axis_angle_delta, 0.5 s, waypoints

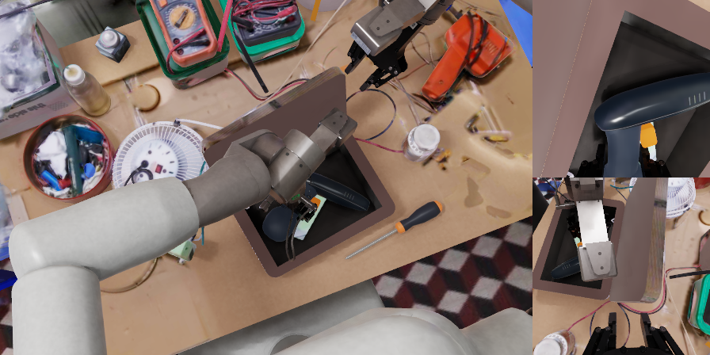R 395 -271 188, -14 56 -82, 97 25 0, 28. L 270 -106 33, -11 -6 -99, -89 -44 13, 39. Camera 139 5 1097, 18 -8 -98, -41 -91 0

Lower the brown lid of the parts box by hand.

right position: 0.0 0.0 0.0; rotation: -0.21 -0.56 -0.80 0.1
left position: 0.0 0.0 1.8; rotation: 0.36 0.41 0.84 0.3; gripper: 5.0
